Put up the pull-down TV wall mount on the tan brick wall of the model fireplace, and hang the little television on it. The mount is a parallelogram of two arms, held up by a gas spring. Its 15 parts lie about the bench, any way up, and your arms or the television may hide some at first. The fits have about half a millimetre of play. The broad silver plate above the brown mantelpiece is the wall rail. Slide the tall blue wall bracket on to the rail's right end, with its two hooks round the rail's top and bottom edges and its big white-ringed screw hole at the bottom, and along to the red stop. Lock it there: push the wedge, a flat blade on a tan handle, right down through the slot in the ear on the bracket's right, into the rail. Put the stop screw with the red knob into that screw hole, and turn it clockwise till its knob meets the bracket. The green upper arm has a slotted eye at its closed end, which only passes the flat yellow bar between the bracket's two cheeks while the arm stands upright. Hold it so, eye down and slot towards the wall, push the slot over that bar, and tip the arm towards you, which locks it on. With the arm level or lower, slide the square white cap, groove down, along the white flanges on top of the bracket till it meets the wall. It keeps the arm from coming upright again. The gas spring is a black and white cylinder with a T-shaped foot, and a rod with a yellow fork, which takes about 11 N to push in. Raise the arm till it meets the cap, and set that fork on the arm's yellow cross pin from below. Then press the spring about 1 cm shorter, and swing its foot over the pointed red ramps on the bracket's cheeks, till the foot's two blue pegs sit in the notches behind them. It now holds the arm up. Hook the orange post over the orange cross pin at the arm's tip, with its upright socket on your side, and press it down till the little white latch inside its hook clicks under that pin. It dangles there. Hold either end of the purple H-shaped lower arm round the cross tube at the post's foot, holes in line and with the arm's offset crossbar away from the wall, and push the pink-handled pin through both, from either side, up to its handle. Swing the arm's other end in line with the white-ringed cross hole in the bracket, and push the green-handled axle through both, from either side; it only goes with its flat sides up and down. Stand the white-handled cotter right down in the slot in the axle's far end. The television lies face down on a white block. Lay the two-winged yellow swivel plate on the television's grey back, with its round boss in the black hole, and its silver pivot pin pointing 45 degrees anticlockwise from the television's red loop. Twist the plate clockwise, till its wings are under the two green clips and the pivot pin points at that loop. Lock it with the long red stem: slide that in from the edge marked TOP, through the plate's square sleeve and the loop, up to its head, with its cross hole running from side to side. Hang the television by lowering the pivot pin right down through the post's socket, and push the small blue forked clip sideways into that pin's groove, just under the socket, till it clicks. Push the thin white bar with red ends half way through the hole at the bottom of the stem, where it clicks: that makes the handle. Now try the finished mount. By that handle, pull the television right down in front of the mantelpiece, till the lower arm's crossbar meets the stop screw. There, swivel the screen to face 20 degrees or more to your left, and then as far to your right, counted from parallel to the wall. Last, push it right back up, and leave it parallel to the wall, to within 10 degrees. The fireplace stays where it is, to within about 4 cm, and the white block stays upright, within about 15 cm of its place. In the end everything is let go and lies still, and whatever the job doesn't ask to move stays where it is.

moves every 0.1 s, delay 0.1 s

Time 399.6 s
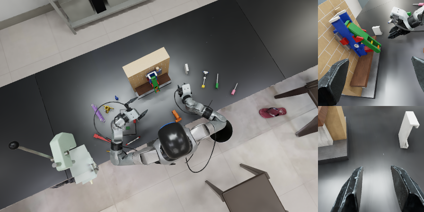C578 R536790353477541588597501525036e585762286 L475748308570520568556543429082e443759234

R526504541493507498500
R523494535493507498500
R518489527495505499500
R513490522496504500500
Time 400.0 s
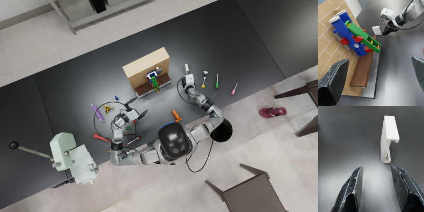C578 R542791367484547587598500518036e582760293 L475748308570520568556543429082e443759234

R510493516497503500500
R507494512498503500500
R506496507
R505496504
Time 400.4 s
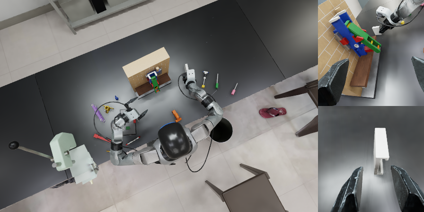C578 R544789371487550586599499515036e580758296 L475748308570520568556543429082e443759234

R504496503
R504496503
R504496503
R503495503
R503495503
R503495503
R503495503
R503495503
R503495503
R503496502
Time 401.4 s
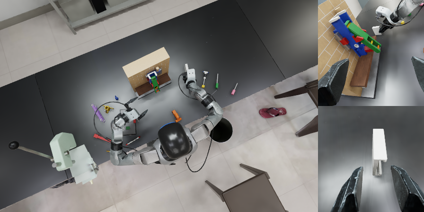C578 R545789372488550586599499515036e580758297 L475748308570520568556543429082e443759234

R502497501
hold
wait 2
R500503503
R499506506501499501500
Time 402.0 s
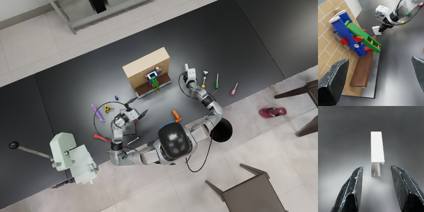C578 R545789372488550586599500514036e580758297 L475748308570520568556543429082e443759234

R499508507
R499508506501498500500
R499506505
R499506504
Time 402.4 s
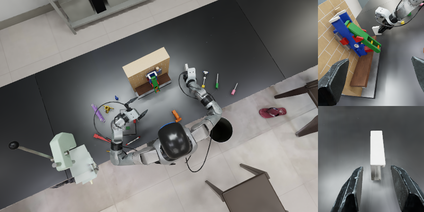C578 R545791374486549586599502515036e579759298 L475748308570520568556543429082e443759234

R498506504
R498506504
R498506504
R499506504
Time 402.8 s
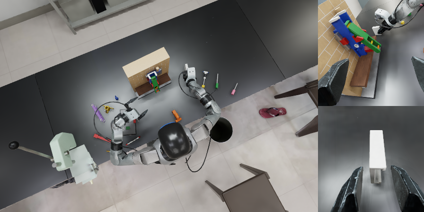C578 R545792376486549586599502515036e577760298 L475748308570520568556543429082e443759234

R498505504
R499504502
R498504502
R498504503
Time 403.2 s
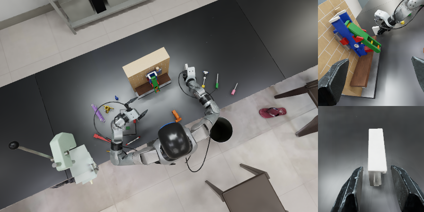C578 R545794377486549586599502515036e576760299 L475748308570520568556543429082e443759234

R498505503
R498505503
R497505503
R498505504
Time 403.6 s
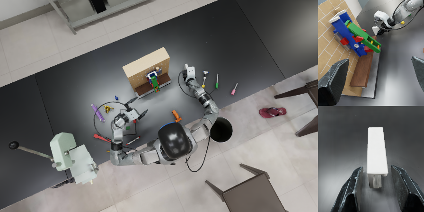C578 R545795378486549586599502515036e575761300 L475748308570520568556543429082e443759234

R498506503
R498504502
R497503501501499499471
R497501500501499500471
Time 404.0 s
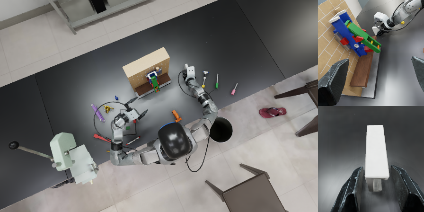C578 R545796379486549586599502515029e574761300 L475748308570520568556543429082e443759234

R497501500501499500484
R498501500500499499493
R498501500500499499493
R498501499500499499493
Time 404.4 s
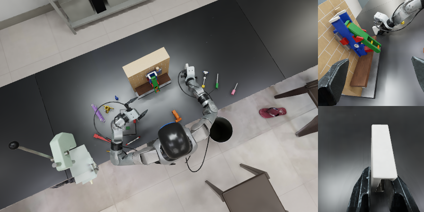C578 R545796379486549586599502515015e574761300 L475748308570520568556543429082e443759234

R498501499
R497501499
R498501499
R498501499
R497501499
R498501499
R498501499
R497501499
R498501499
R498501499
R497501499
R498501499
R498501499
R497501499
R497501499
R498501499
R498501499
R497501499
R498501499
R498501499
R497501499
R498501499
R498501499
R497501499
R498501499
R499492501
R499483502
R494475495501496501490
R489470489502493502490
R479475473505485504490
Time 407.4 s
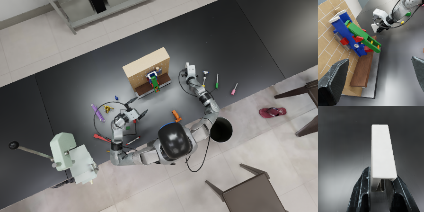C578 R545790379484548586598501517015e576759300 L475748308570520568556543429082e443759234

R471482461506479505490
R464480453508473506490
R461472453510471508490
R461470451511470508490
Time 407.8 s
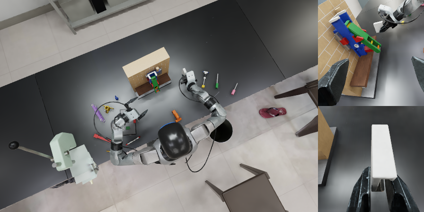C578 R537785365462543582591504541015e585756293 L475748308570520568556543429082e443759234

R462470450512470508490
R463471449512470507490
R465472448511470507490
R466473448511470507490 L503501497499503498500
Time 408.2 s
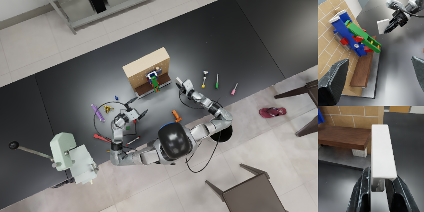C578 R525777347432530567571505570015e591752287 L475748308570520568556543429082e443759235

R467474447510470507490 L506501494499506497500
R468475447510471507490e503493499 L512500490497512493500
R469477446510471507490 L516500486496516491500
R469480445509471506490 L519500483495519489500
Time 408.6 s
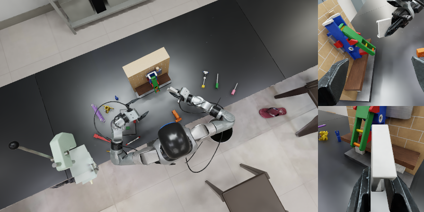C578 R514767330411517541542499591015e592750285 L477749306577518561552539424082e444760235

R470481445508471506490 L520500482494520488500
R473483449507473505490 L520500483495519489460
R476486452505476505490 L518500483495518490460
R480490459504479504490 L516500485496516491460
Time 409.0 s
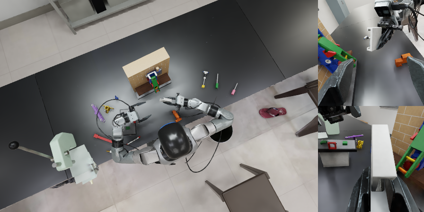C578 R503759313401507511510489599015e591750288 L484749301590510542538528412059e445762238

R483493464503482503490 L514499487496514492472
R487495471502486502490 L511499490497511494485
R490497475501488501490 L509499492498509495495
R493499482500491500490 L507499494498506496500
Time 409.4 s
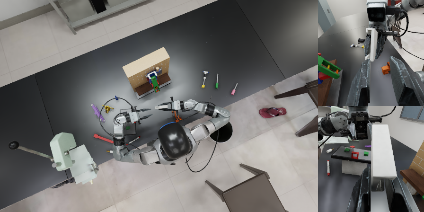C578 R497755302400502490490483598015e587753291 L488750297596504528526522406022e446764240

R495500487499494500490 L505498496499505497500
R497502492498497500490 L503498497499503498500
R499502494 L502499498e498496500
R499502496 L502499498
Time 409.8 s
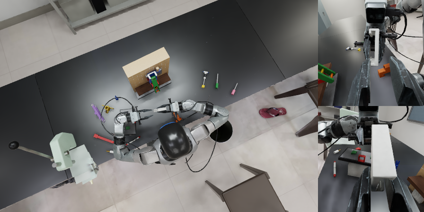C578 R496754298401502484484482597015e586753293 L489749296597502524523520405022e446764241

R500502496 L502499499
R500502496 L502498499
R500502496 L501499499
R500502497
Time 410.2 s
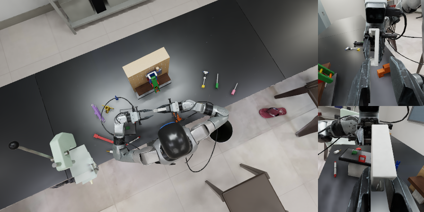C578 R496754298401502484484482597015e586754293 L489749296597502523523519405022e446763240

R500503497
R500503497
R500502497
R500502497
R500502497
R500503497
R500502497
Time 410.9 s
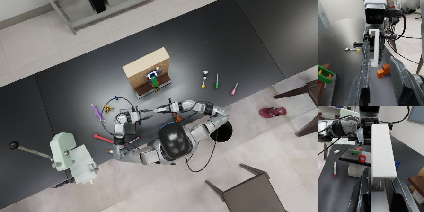C578 R496754298401502484484482597015e586754293 L490749296597501523522519404022e446763240

R500502498
R500501498
R500502498
R500502498
R500502498
R500501498
R500501498
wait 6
L504500501500501499500
L507500502
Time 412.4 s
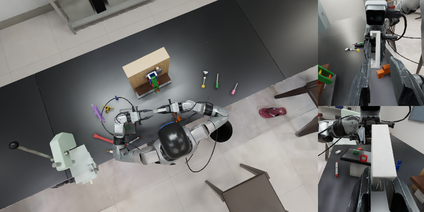C578 R496754297401502484483483597015e586754293 L490749296597501523522519404022e446764240

L509500503500501498500
L509500503500501498500
L506501502
L505501502
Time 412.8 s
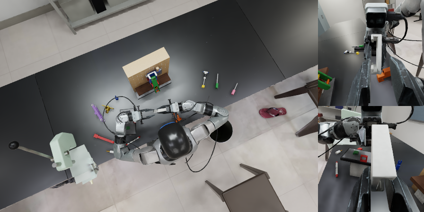C578 R496754297401502484483483597015e586754293 L492749297598498521521519404022e446764242

L506501501
L507501502
L507502501
L507502502
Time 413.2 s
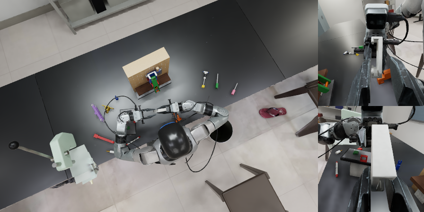C578 R496754297401502484483483597015e586754293 L494749297598498521521519404022e446765243

L506502501
L506501502
L506501501
L507501501
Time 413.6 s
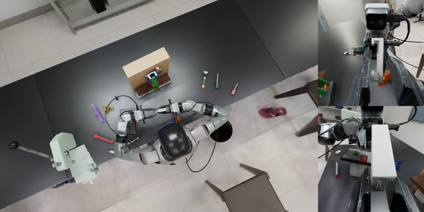C578 R496754297401502484483483597015e586754293 L495749297598498521521519404022e447765243

L507502501
L507502502
L507502502
L505501501500500500479
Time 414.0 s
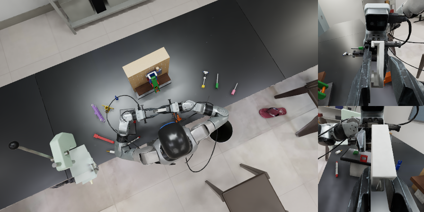C578 R496754297401502484483483597015e586754293 L497749298598498521521519404022e447765244

L503501500500500500479
L502501500500500500491
L502501501500499500495
L502501501500499500495
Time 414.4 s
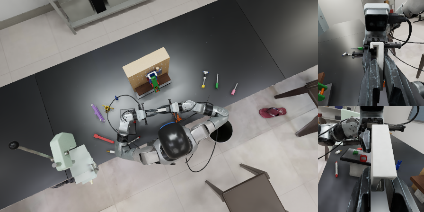C578 R496755297401502484484483597015e586754293 L498749298598498521521518404006e447766244

L502501501500499500495
L502501501
L502501501
L502501501
L501501501
hold
L502501501
L502501501
L501501501
L501501501
R501500501 L501501501
R501500501500500500514 L502501501
R501499501500500500512 L501501501
R500500501501500500508
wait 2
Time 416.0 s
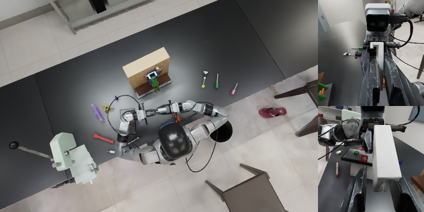C578 R496754297401501483483483597025e586754292 L498749298598498522522518404006e447766244

hold
hold
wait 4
R509499501 L493497498497501498495
R517499502 L485493496494502496495
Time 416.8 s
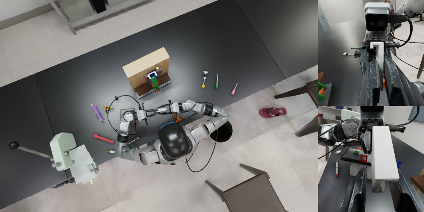C578 R496755297401502483483483597025e587753292 L498749298598498521521518404006e447766244

R525499504502500502500 L475488496488503491495
R526496506504500506500 L470484496484504487495
R524495509510500512500 L472481500480504484495
R521494511516500516500 L475480504479505483495
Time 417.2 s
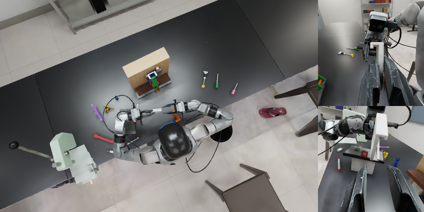C578 R504755299401499484484480597025e591751287 L491747297598492519519502402006e446763243

R519495512521500519500 L488484510479505483495
R519497511523500519500 L498488515480505484495
R516497510525500518500 L507493515482505486495
R514497510526501517500 L509496515484504488495
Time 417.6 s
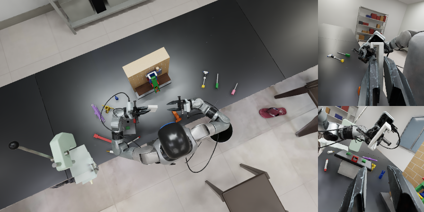C578 R511753303404480481492455589025e588760284 L487742300596478517511476404006e445761248

R508495509526501517540 L511498513487503491495
R504493508525501516540 L511498511490502493495
R497493505523500513533e477511517 L509498508493502495495
R493493504521501511515 L507497506496502496495
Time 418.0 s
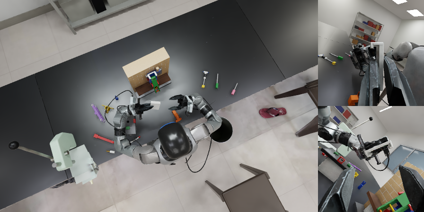C578 R513750306410467473505429570062e579768287 L491742304594471517505461408006e447763252

R489494501519500509505 L504497504498501497495
R487495499516500508500 L501497502
R487495499513500505500 L500497500
R486496499511500504500 L500497500
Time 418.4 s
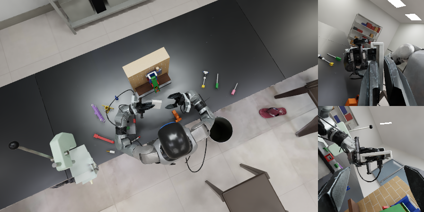C578 R509747307414463465515416552072e571770292 L493743306594469517503459409006e448763253

R489497499508499502500 L500497500
R491498499505499501500 L500497500
R495499499 L500497500
R498499499 L500497499
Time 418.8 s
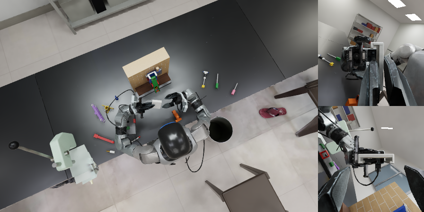C578 R505746306415465461517411543072e567771294 L493743306593469518504459409006e448763253

L500497499
L500498500
hold
hold
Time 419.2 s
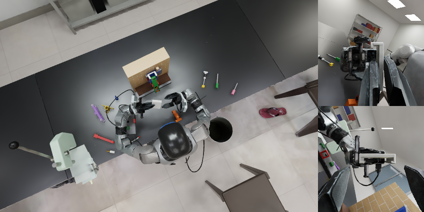C578 R505746306415465461517411543072e566771295 L493742306593469518503458409006e448763253

L500498500
L500498500
L500498500
L500498500
L500498499
hold
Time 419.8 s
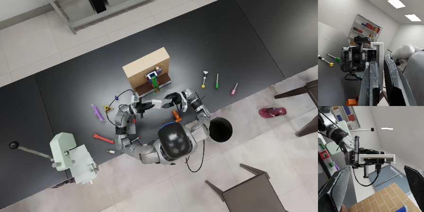C578 R505746306415465461517411543072e566771295 L493742306593469518503458409006e448763254

hold
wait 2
R497498498
R494497497500499500500
R492497496
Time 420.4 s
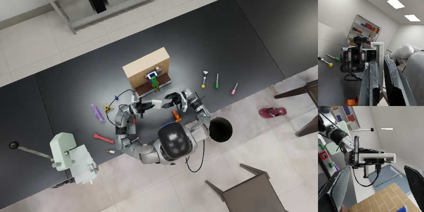C578 R504746306415464460517412544072e566771295 L493742306593468517503458409006e448763254

R492497497500499498500
R493497497
R493498498
R494499498
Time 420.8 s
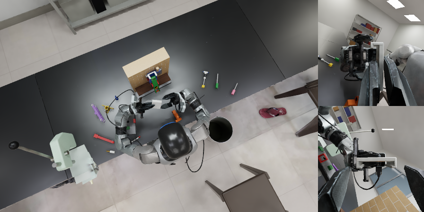C578 R502744305415465459515412544072e565771295 L493742306593468517503459409006e448763253

R494499497
R495498497
R496498498
R496499499
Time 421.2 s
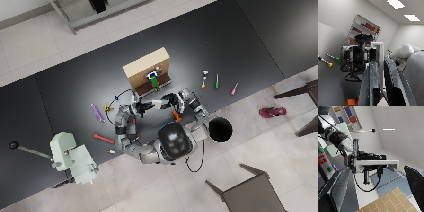C578 R500744304415466459514412544072e564772295 L493742306593468517503458409006e448763253

R496498498
R495498498
R495498498
R495498498
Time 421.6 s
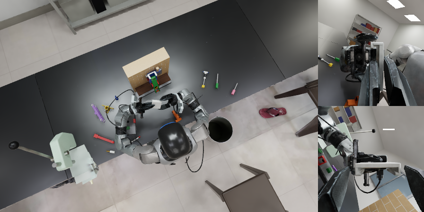C578 R499743303415466459514412544072e564772295 L493742306593468517503459409006e448763253

R495498498
R495498498
R497499499501500500473
R499499500501500500473
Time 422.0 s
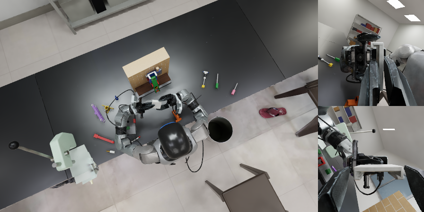C578 R497743303415466459514412544066e563772295 L493742306593468517503459409006e448763253

R499500500501500500484
R500501500500500500489
R500501500500500500489
R500501500500500500489
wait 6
L500500500500500500514
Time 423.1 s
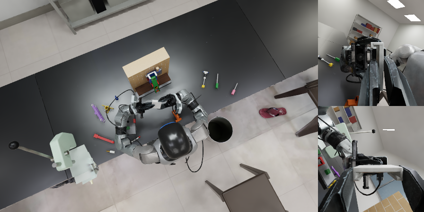C578 R497742303416466459515411544056e562772295 L493742306593469517503458409006e448763253

L500500500500500500512
L500500500500500500509
hold
hold
